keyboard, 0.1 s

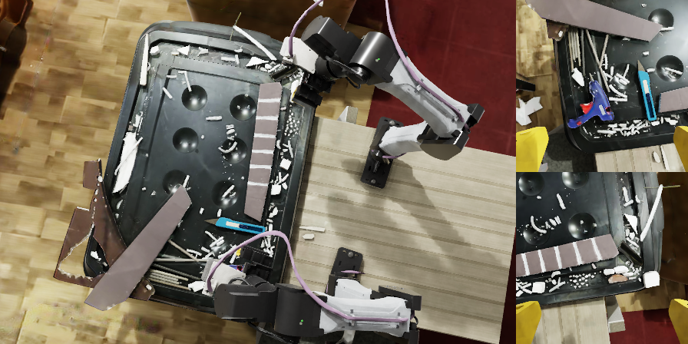R 103 1003 338, -42 89 15, 31 -1 95, 94. L -55 991 -109, -46 87 17, 34 0 94, 94. Camera 1259, 0 99 12, 100 0 0

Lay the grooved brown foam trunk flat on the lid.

R> a4 f8 s5 k1 e4 l1 x16
